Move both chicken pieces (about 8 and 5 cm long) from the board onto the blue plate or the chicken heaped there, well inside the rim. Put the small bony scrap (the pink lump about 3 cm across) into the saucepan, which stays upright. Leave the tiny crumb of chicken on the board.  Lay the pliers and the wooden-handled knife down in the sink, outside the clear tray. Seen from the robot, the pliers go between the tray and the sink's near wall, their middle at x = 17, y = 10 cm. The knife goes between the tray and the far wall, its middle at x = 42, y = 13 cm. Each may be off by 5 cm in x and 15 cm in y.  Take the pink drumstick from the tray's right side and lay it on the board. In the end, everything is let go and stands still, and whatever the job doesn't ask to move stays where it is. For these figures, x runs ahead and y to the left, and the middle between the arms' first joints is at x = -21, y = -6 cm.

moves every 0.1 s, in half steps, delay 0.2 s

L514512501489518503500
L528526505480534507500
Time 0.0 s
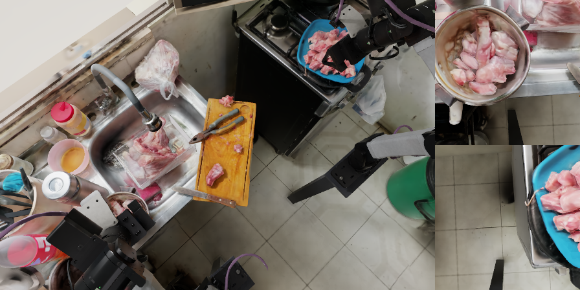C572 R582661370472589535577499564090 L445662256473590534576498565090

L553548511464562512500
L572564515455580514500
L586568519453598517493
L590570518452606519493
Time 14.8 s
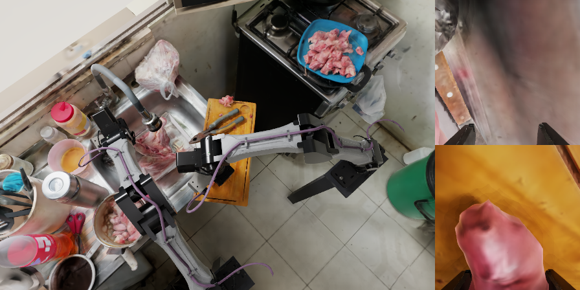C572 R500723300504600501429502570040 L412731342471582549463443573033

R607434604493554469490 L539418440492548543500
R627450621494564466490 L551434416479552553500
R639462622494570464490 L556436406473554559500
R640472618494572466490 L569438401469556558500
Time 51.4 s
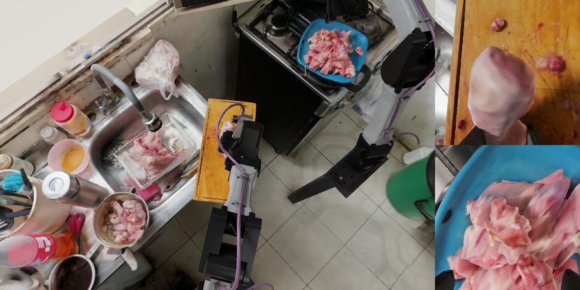C572 R598685419496597525600502508060 L507717330473572564591541493021

L498498501500500502526
L498498501500500502526
L500498502501500502521
L499494506
L499494506
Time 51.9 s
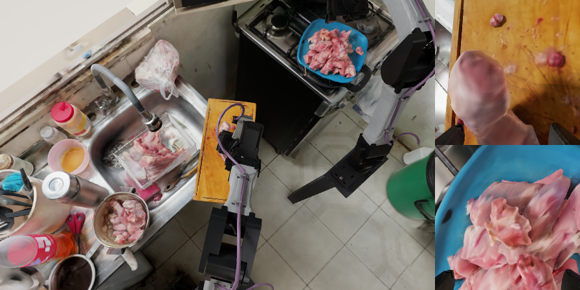C572 R598685419496597525600502508060 L507718330472573563591541492046

L499494506
L502476492500500502500
L504456476495498503500
L508430467
L509412463498498501500
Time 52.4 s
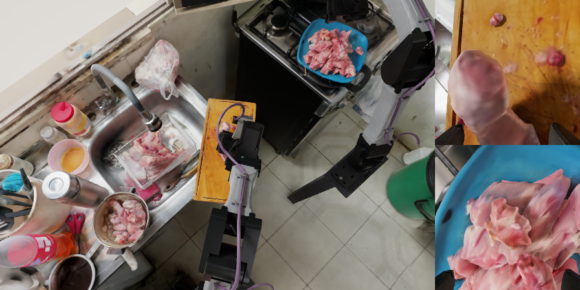C572 R598685419496597525600502508060 L508716329472573562590542491046

L509416473502498499500
L507434479502496499500
L501468486
L498494491
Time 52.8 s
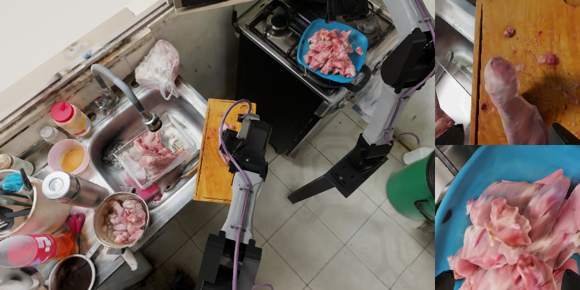C572 R598685419496597525600502508060 L510701325473571565590542491046

L494506492496496499500
L495504497
L495502497
L495502497
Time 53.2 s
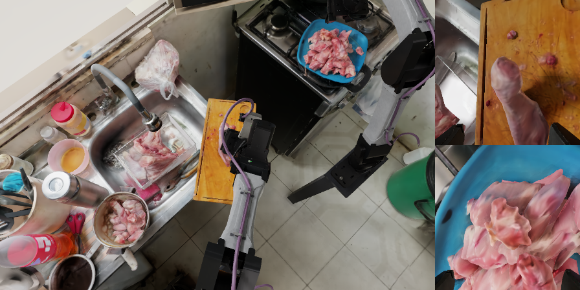C572 R598685419496597525600502508060 L511699324473571565590542491046

L494502499
L496502499
hold
hold
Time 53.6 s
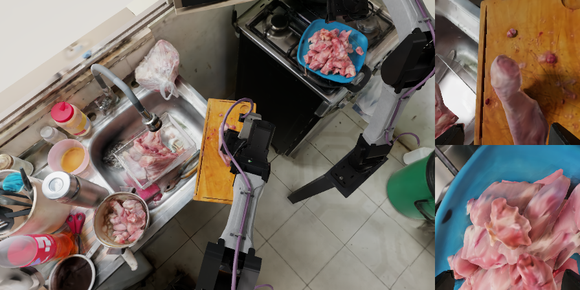C572 R598685419496597525600502508060 L511700324473572564591542491046

hold
hold
hold
hold
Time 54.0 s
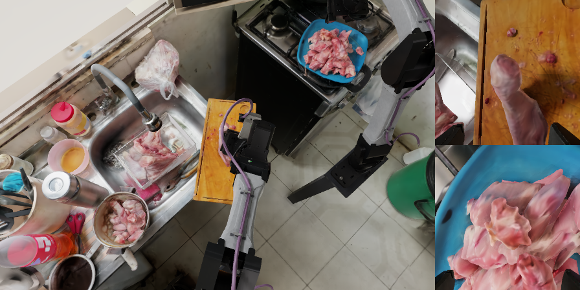C572 R598685419496597525600502508060 L511700324473572564591541492046

hold
hold
hold
hold
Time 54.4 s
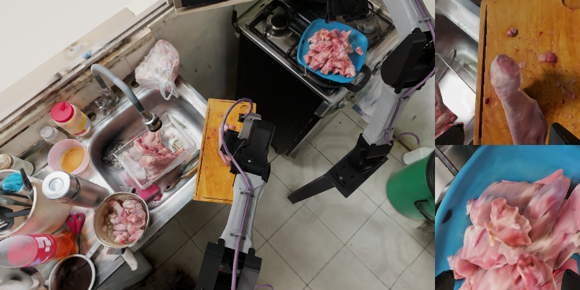C572 R598685419496597525600502508060 L511700324473572564591541492046

hold
hold
hold
hold
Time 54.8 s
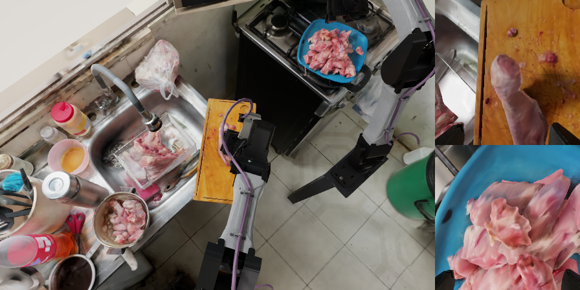C572 R598685419496597525600502508060 L511700324473572564591541492046

done
